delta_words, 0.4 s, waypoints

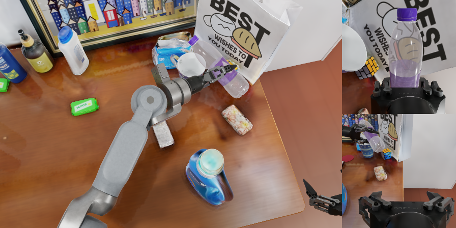R 397 824 164, -18 57 81, 97 -2 23, 102. L 175 841 489, 79 31 53, 43 -90 -11, 60. Camera 1006, 0 93 38, 100 0 0

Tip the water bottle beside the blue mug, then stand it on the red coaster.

L up 6 away 1 tipnear 10 ccw 7 tipright 6 close 41
